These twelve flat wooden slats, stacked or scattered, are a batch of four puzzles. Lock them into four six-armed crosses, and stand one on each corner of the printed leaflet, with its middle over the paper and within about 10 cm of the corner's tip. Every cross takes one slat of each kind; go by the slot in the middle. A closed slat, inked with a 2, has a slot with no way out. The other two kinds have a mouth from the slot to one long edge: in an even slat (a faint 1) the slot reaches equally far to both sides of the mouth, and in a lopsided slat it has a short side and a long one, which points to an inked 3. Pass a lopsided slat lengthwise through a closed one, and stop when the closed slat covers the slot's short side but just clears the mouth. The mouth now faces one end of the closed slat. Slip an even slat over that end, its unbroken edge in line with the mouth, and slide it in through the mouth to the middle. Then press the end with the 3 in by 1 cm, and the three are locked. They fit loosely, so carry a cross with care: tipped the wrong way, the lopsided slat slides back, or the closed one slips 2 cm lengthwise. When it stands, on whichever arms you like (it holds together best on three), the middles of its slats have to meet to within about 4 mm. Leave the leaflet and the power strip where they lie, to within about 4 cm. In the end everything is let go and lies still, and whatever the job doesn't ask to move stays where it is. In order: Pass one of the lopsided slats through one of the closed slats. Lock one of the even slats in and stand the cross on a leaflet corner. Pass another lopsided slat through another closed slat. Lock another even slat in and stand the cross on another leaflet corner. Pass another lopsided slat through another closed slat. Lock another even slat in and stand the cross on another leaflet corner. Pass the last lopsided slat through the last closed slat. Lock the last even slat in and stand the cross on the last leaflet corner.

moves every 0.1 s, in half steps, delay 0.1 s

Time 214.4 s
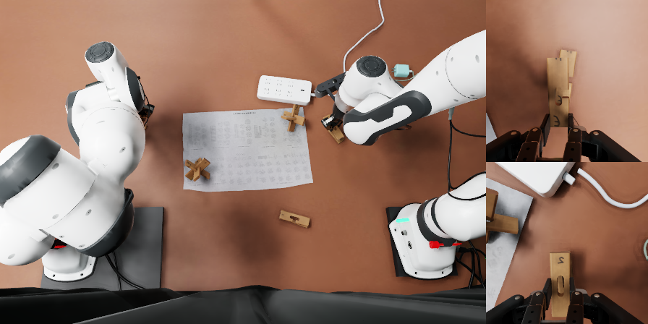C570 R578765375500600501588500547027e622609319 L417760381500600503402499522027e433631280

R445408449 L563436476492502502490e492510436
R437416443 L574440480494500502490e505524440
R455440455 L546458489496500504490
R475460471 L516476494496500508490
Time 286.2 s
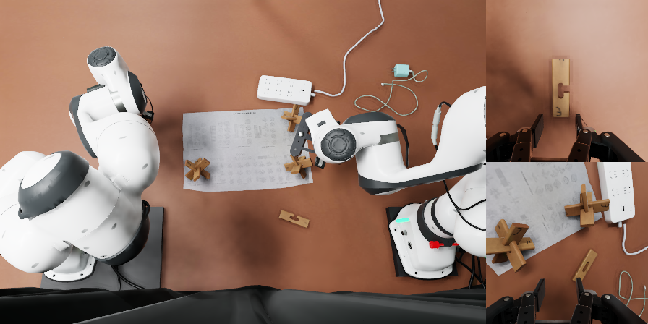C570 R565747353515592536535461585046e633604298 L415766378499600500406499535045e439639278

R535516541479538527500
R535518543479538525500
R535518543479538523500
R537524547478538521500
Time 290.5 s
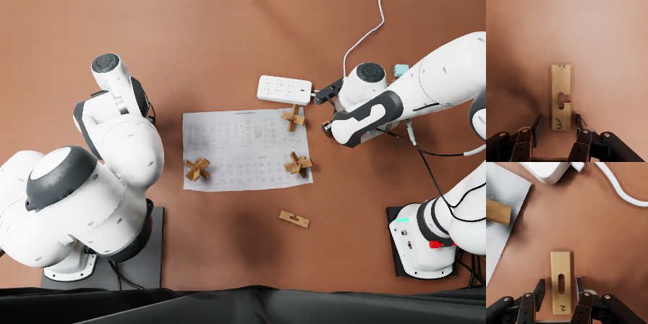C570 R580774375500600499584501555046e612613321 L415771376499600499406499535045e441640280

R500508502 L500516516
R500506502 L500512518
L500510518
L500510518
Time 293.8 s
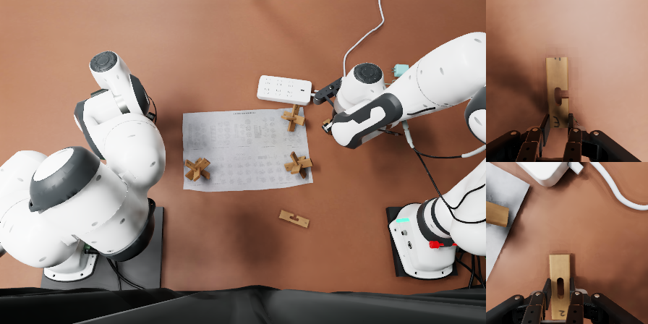C570 R580773376502600501583498556027e612612320 L416769380500600503407499537027e441641279

R458402487 L538426479492498500490
R442400485 L555428477492498500490
R426408486 L571434476492498500490
R416414490 L582438480492498500490
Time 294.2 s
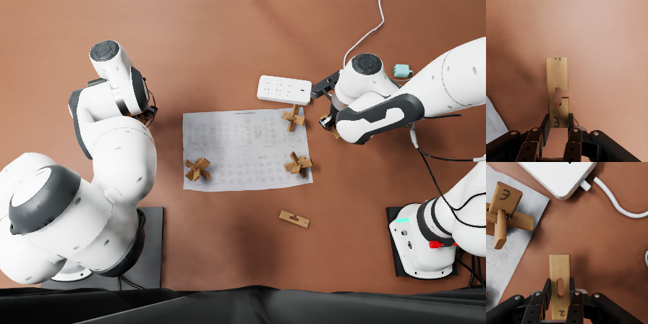C570 R574761374501600501583499556027e619608314 L422757380500600503407499537027e437638272

R438440493 L558460485492498500490
R462462497 L530478489494498502490
R486480500 L504492492494498502490
R496488502 L492498492492498502490
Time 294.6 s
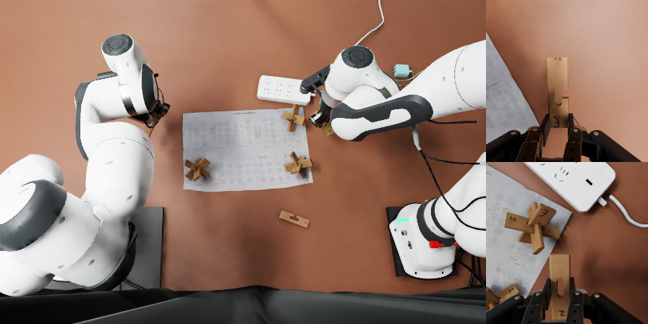C570 R566754373500600501583500555027e623607311 L431751378501600503407500537027e435637267

R498488502 L490500492492498502490
R496488504 L490500492492498504490
R498490504 L492500496494498502490
R500492502
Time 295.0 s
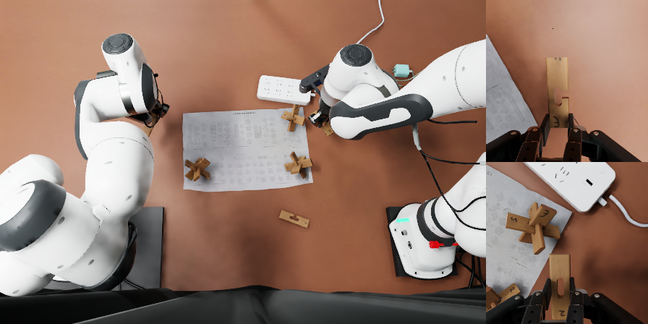C570 R565753373501600500583499555027e623607310 L431751377500600501407499537027e435637267

R502496502
L504500502
L504500502
L504500500
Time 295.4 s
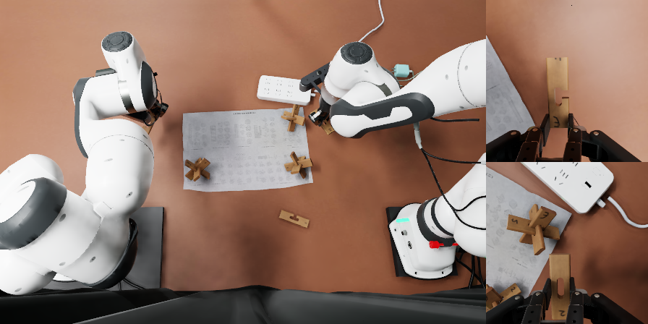C570 R565752374500600500583500555027e623606310 L430751378500600500407500536027e435637268

hold
hold
hold
hold
hold
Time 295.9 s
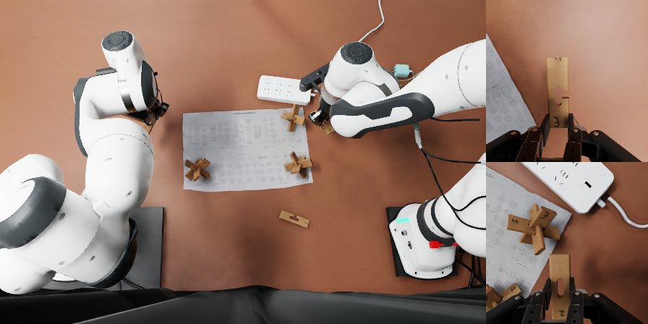C570 R565752374500600500583500555027e623606310 L430751378500600500407500536027e435636268

hold
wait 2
R490492494504492502490 L518488504500500494490
R478482491508486502490 L536474505500498488490
R466470485512476502490 L560456507497498476490
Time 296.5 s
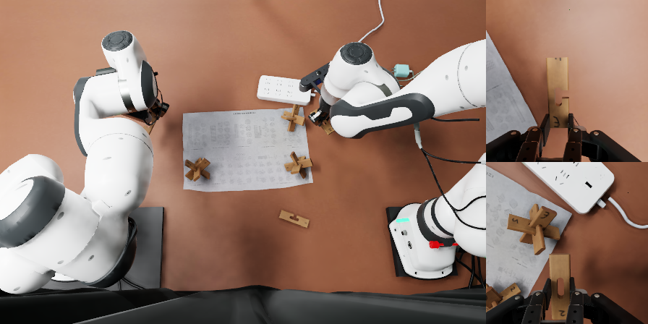C570 R565752373501600501582499557027e624606310 L431750378501600500407501536027e434636268

R456462481516470502490 L576444506495496466490
R462466481514476504490 L566454502495496468490
R461466479516472504490 L572452500493496460490
R459464479518468502490 L580450498491496454490
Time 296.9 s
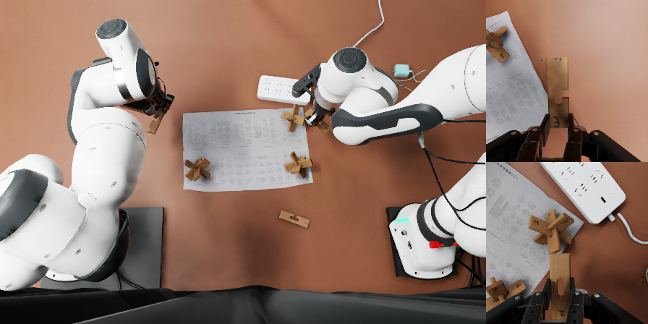C570 R560748372501600508573494568027e626606308 L439744380512599498407512534027e431631270

R466472483514474502490 L566460496493498462490e472468515
R462470481516472502490 L570456498493498458490e466464521
R460468481518466502490 L574452500493498454490
R455466479522460497490 L580446502493498446490
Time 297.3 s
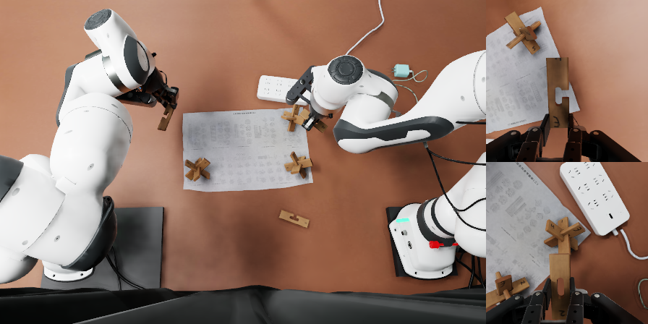C570 R556743370501599516562487578027e628605305 L447738380529595495409530529027e427626274

R453464475524458497490 L582442504493500442490
R453464475524456495490 L580440506491500440490
R455464475522456493490 L580440508491498440490
R457466475522456491490 L578438510491498440490
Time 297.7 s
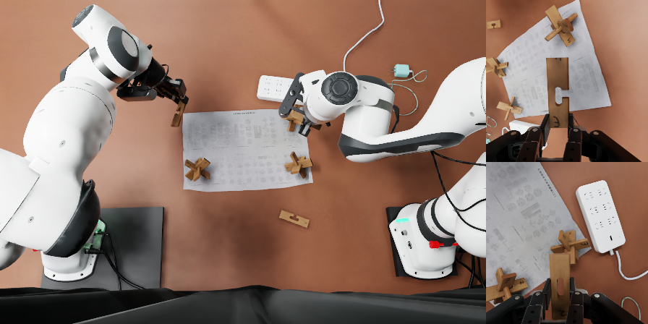C570 R549738368500596529542474587027e630604302 L458731380551585491418552525027e421620279

R459466477522458489490 L578438510491498440490
R461466477524458487490 L578436510491498438490
R461466479524458485490 L578438512491498438490
R462464481524460483490 L580438512491498438490
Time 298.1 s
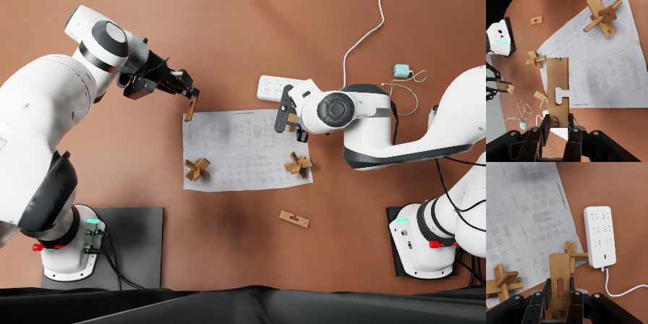C570 R544733366498592540520462590027e631604300 L468723381572568487434573519027e413614288

R460464483524460481490 L580436512491498440490
R458464483526460479490 L582430512491498440490
R456466483525458477490 L582426512491496438490
R456466483523458475490 L584422514493496440490
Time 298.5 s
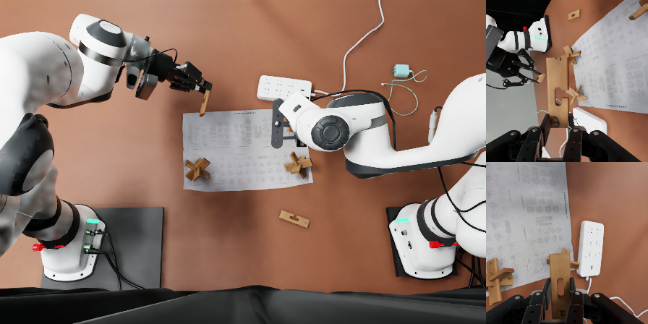C570 R540729364497586551498449586027e632604298 L479716382588545484456589511027e405611299

R456468483523458475490 L582426516493496442490
R466478487516470482490 L560454515497496462490
R468480487516470480490 L560466515499496468490
R466478487517470478490 L564468516497496468490
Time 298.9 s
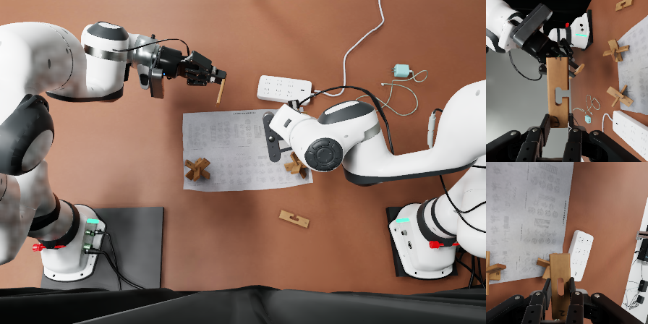C570 R535724362496580560478440577027e631604297 L489703383597519483482598504027e404612306

R468484487514474480490 L554478517499496474490
R464482483515472478490 L554486519502496480490
R460482483517468474490 L554486519502496482490
R456480481521466469490 L542492517502498486490
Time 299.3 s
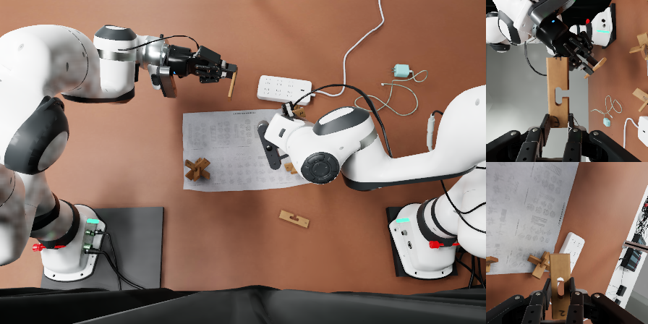C570 R533720361495574567463436568027e631604296 L497697383598505483495600501027e408614308

R451480479523466465490 L528504515502498492490
R449482477523466463490 L512514516
R447482477523466461490 L506514516
R447484477523468461490 L506514516
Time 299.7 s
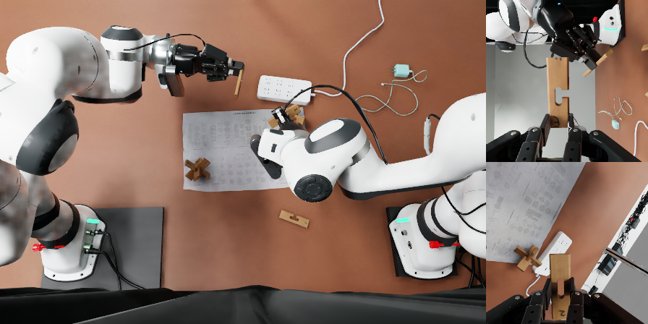C570 R528715360495565576444435551027e629604295 L501695383598501482500600501027e411616308

R447484477523468459490 L506512514
R445484477521470459490 L506514510
R445484477521472457490 L506512506
R445484477523474457490 L504508504
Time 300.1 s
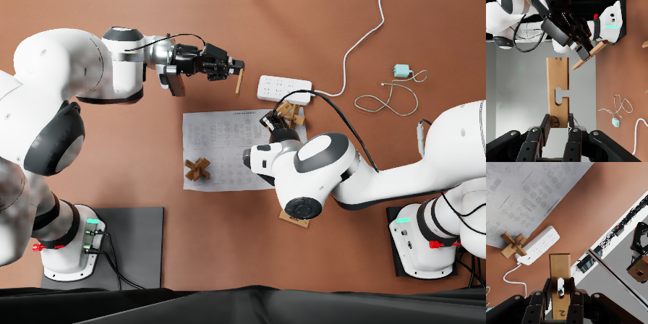C570 R523710358494555583426441533027e625605295 L501696385599500483500600501027e413617309

R443484475523474455490
R441484473523476455490
R441484473523476453490 L498496500
R437482475523478453490 L498494500
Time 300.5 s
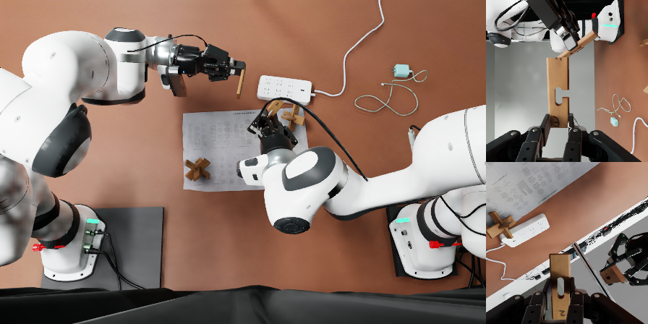C570 R517704356494544590413454516027e620606295 L502697385599501484500600501027e415618309

R437482475523480453490 L498496498
R431480478521482451490 L498496498
R427480478521484451490 L498496498
R428484490519488456490 L498496498
